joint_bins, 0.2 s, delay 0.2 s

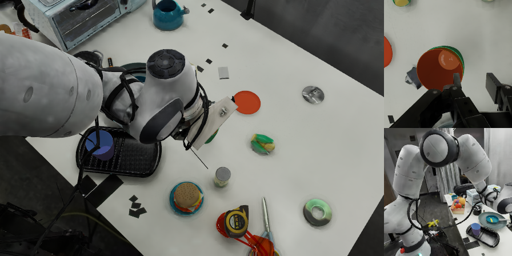R joints -34 31 7 -117 -12 161 -85, 580 -284 139, 18 -11 -98, -91 36 -21, 38. Camera 192 -431 929, 43 17 -88, 39 -92 1

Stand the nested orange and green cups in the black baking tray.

127 129 129 129 129 127 127 109
